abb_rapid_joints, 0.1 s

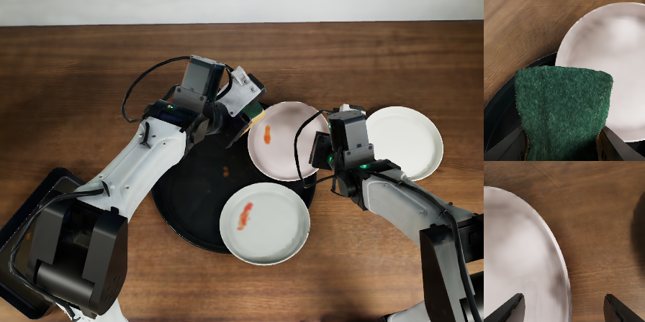R joints 14 96 46 -3 9 22, 397 -173 59, 62 0 -78, -15 -98 -12, 53. L joints -23 107 78 -25 16 23, 427 18 133, 42 -47 -77, -76 -65 -1, 45. Camera 24 27 901, 37 -1 -93, -2 -100 1
T_ROB_R: MoveAbsJ [13.9,96.0,46.2,-2.9,9.0,22.1], vmax, fine, tool0;
T_ROB_R: g_MoveTo 53.2;
T_ROB_L: MoveAbsJ [-23.0,106.8,78.3,-24.6,16.0,22.5], vmax, fine, tool0;
T_ROB_L: g_MoveTo 45.3;

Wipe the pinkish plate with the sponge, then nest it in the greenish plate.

T_ROB_R: MoveAbsJ [12.9,97.0,47.1,-2.5,7.8,20.9], vmax, fine, tool0;
T_ROB_R: g_MoveTo 53.9;
T_ROB_L: MoveAbsJ [-28.8,117.0,84.4,-23.5,19.9,25.5], vmax, fine, tool0;
T_ROB_L: g_MoveTo 41.8;
